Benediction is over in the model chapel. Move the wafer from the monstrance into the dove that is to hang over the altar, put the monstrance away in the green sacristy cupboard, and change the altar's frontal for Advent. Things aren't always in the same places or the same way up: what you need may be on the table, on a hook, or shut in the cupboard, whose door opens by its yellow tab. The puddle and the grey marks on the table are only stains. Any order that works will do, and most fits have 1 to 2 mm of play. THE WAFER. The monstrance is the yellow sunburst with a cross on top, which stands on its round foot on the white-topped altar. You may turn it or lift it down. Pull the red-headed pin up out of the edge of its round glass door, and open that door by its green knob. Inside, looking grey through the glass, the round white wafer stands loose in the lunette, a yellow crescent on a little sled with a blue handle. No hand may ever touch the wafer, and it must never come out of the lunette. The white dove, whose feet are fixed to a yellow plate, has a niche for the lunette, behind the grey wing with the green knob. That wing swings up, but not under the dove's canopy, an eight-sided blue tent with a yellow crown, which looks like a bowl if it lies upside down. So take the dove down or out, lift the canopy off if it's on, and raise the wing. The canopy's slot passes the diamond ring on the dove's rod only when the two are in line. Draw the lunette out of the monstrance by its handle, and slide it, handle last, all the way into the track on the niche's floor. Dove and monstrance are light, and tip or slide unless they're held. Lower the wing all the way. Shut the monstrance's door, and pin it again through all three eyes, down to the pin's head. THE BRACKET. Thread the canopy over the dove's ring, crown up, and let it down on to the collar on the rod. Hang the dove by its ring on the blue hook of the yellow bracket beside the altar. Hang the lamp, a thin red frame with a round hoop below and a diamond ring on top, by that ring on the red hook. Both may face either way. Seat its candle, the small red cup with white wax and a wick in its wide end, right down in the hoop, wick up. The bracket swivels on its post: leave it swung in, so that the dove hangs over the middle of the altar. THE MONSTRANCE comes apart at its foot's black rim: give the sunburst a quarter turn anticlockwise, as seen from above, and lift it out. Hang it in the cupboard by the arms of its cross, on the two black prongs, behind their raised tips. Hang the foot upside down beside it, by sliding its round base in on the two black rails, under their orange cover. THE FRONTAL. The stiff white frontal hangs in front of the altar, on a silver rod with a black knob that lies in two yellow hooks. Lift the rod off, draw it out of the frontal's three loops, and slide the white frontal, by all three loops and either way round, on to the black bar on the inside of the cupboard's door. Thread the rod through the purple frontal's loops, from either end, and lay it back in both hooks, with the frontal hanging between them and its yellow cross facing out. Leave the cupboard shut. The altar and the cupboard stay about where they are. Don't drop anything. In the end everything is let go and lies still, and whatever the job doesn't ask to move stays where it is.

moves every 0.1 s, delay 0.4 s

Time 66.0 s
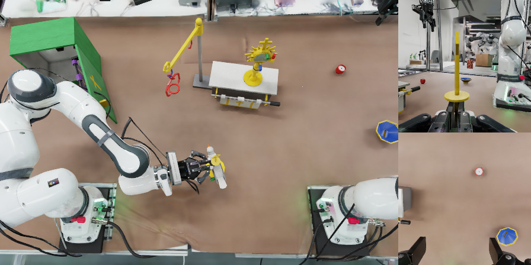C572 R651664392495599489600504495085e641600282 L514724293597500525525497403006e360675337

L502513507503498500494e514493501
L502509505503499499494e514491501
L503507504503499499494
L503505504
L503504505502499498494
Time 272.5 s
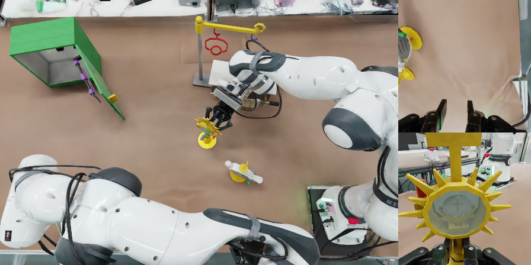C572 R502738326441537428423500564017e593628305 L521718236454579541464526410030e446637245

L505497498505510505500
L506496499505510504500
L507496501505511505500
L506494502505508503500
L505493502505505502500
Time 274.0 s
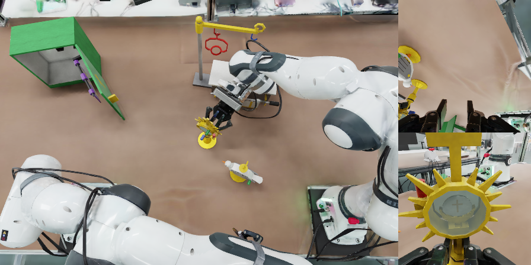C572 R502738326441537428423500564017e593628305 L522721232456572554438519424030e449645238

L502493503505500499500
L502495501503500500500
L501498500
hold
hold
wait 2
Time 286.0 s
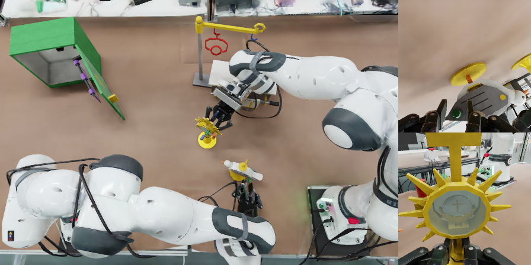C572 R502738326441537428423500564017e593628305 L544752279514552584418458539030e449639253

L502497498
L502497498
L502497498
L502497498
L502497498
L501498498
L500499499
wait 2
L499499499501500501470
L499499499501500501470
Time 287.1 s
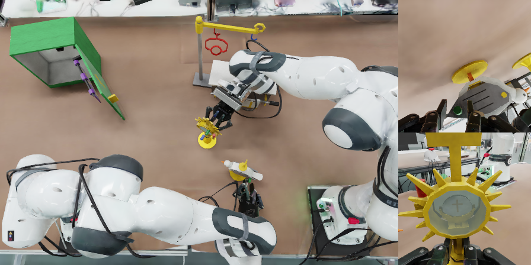C572 R502738326441537428423500564017e593628305 L545751279514552584418459539030e449639253

L499499499501500501471
L499499499501500501487
L499499499501500501488
L499499500501500501488
L499499500501500501489
hold
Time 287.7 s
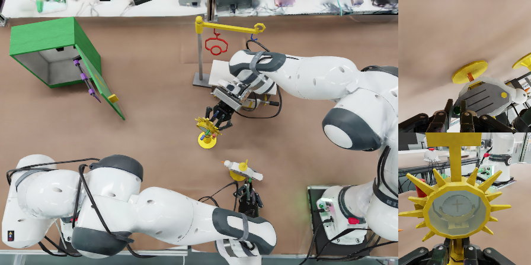C572 R502738326441537428423500564017e593628305 L545751279514552584418459539012e449639253

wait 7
L501495500497500494490
L501490500494500488490
L501486500491500482490
L498484500488501479490
L493482501487502478490
L488482502487502478490
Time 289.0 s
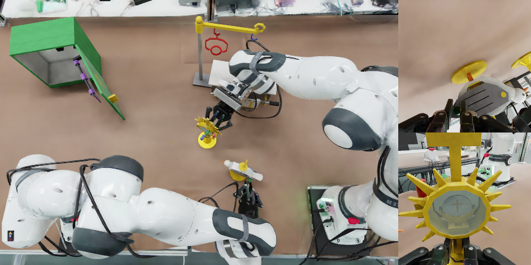C572 R502738326441537428423500564017e593628305 L545751279514551585418459539011e448639253

L484483502487501478490
L482483502487501479490
L481484502487501479490
L481484502486501479490
L479485502486501479490
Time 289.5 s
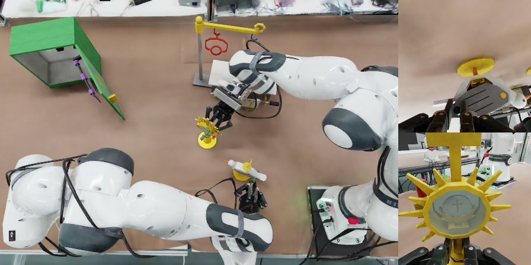C572 R502738326441537428423500564017e593628305 L549746279527555579411484542011e444632256

L478485503486501479490
L477486503486501479490
L476487504486501480490
L475488504486500480490
L474488504485500480490
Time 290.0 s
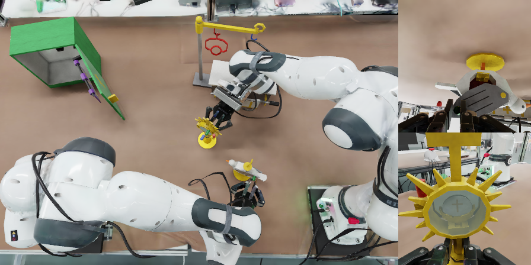C572 R502738326441537428423500564017e593628305 L548741279541555573410510543011e438623259

L473489504485500480490
L472489505485500481490
L471490505485500481490
L470491505485500481490
L470492505485500481490
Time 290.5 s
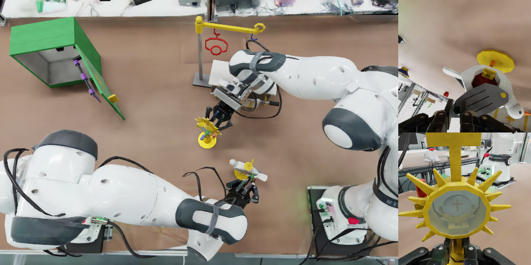C572 R502738326441537428423500564017e593628305 L546736281558549565419541541011e431616260

L469493506485500481490
L468494507486500481490
L467495507486500481490
L467496507486499481490
L467497507486499481490
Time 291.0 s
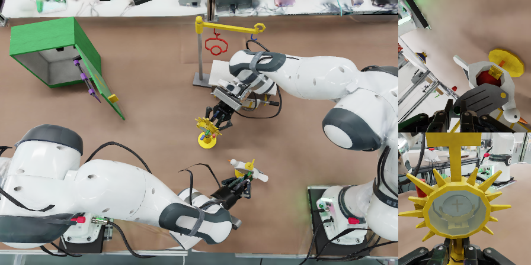C572 R502738326441537428423500564017e593628305 L542732282571540558434566535011e426612261

L467498507486499482490
L467499507486500482490
L467499508486500482490
L467500508486500481490
L469502509487500482490
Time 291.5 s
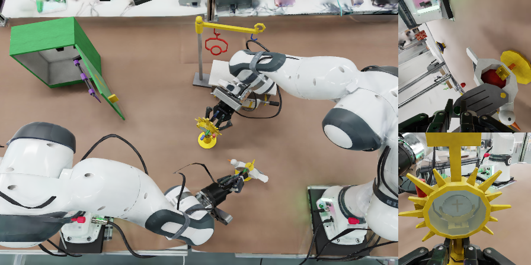C572 R502738326441537428423500564017e593628305 L538730284580528554452583527011e424611262

L471504508488500484490
L474506508489500487490
L476507508489500488490
L477507508489500489490
L477507508490500488490
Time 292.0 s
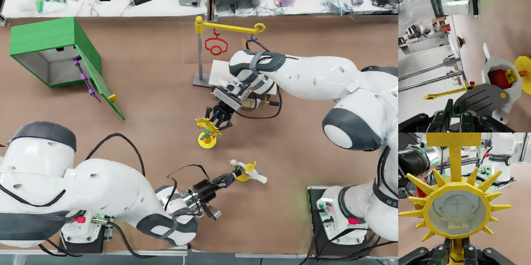C572 R502738326441537428423500564017e593628305 L532728286586513550477596515011e425611262

L479507507492500492490
L481507505494500496490e501500498
L484506504495500499490e497497497
L485504504496500500490
L486503504496500500490
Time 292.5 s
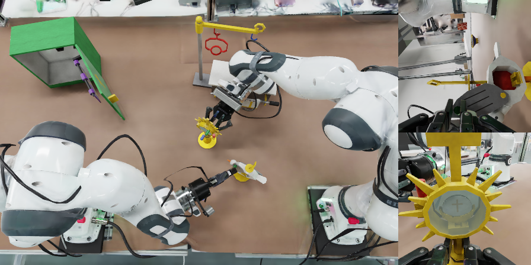C572 R502738326441537428423500564017e593628305 L529728288587502549494600506011e428614263

L486503504496500501490
L486503504496500501490
L486503504496500501490
L486503504496500501490
L486503504497500501490
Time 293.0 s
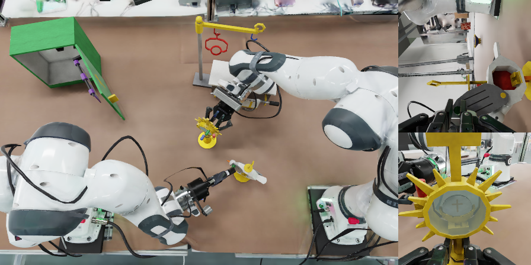C572 R502738326441537428423500564017e593628305 L528729288587500549497600504011e429615263

L486503504497500501490
L486503504497500501490
L486503504497500501490
L486503504497500501490
L486503504497500501490
L488502503
L490502501
L492502501
L494502501
L494502501
L494502501
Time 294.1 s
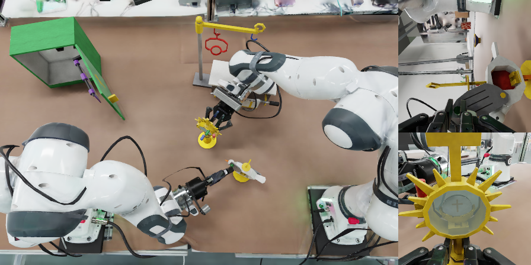C572 R502738326441537428423500564017e593628305 L526729289587501549498600503011e429615263

L494502501
L494502501
L494502501
L495502501
L496502500
L498502500
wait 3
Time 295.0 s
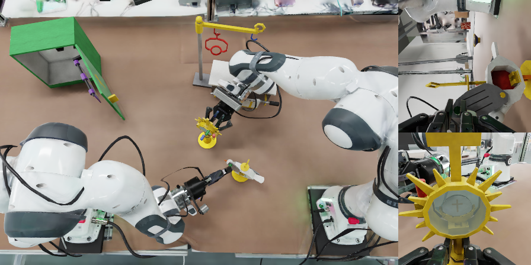C572 R502738326441537428423500564017e593628305 L524729289587501549497600502011e428614263

hold
hold
hold
hold
hold
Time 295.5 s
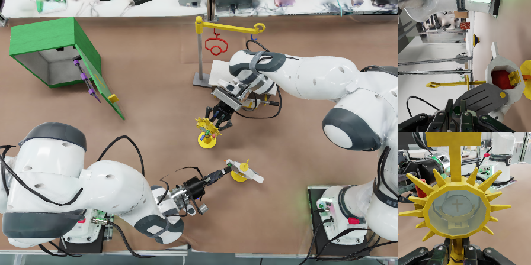C572 R502738326441537428423500564017e593628305 L524729289587502549497600502011e428614263

hold
L500501500500500500517
L500501500500500500517
L500501500500500500517
L501499501500500499508
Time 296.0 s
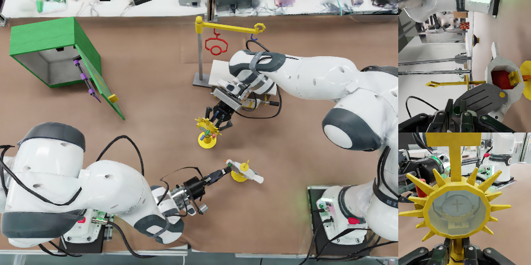C572 R502738326441537428423500564017e593628305 L524729289587502549497600501011e428614263

L502497501
L502497501
L502497501
L502497501
L502497501
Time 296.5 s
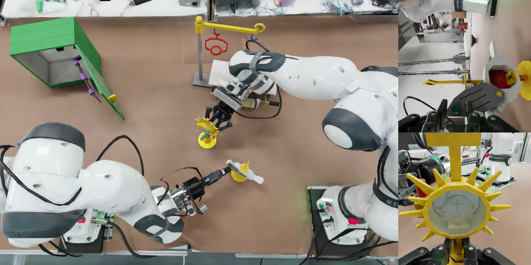C572 R502738326441537428423500564017e593628305 L524730289587504549495600501028e428614263

L502497500
L502497500
L499498498
L496499497
L491499494
L486499491
L483498489
L483497488
L484496490
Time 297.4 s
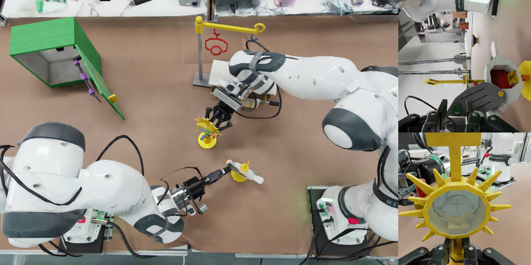C572 R502738326441537428423500564017e593628305 L524730289587503549496600501028e428614263

L485494492
L486493493
L486492494
L486492494
L488492495e492493489
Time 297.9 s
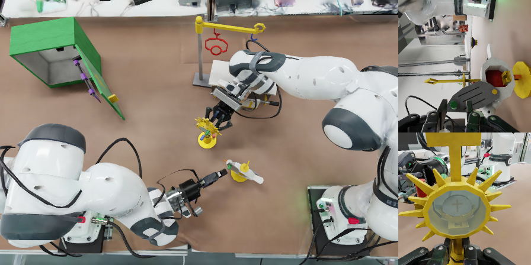C572 R502738326441537428423500564017e593628305 L520731286588503547496600501028e428613262

L491492497e493494490
L493492498
L494493500
L494493502
L494494503
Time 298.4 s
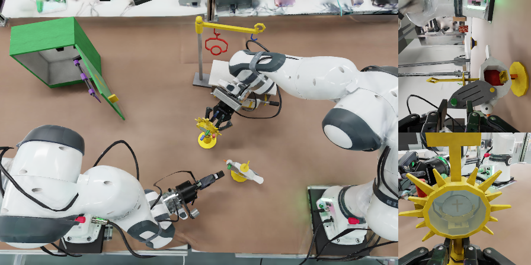C572 R502738326441537428423500564017e593628305 L517731284588503547496600501028e427613261

L494494502
L494494502
L494494501
L494494501
L494494501
L494494501
L494494501
L495494500
L496495500
L498497501
